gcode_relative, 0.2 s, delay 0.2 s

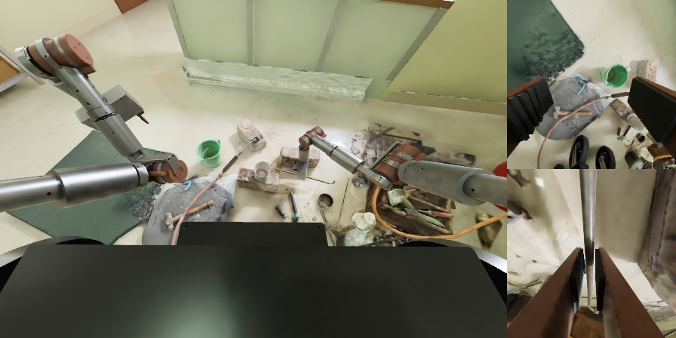R 585 -289 82, -6 -23 -97, 96 -29 1, 10. L 589 442 465, 30 -1 -95, 60 -77 19, 72. Base. Camera 154 -1 930, 48 0 -88, 1 -100 1

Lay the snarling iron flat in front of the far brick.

T1 G91 G1 X-1.0 Y0.0 Z-11.6 A0.0 B0.1 C0.0 S0.0
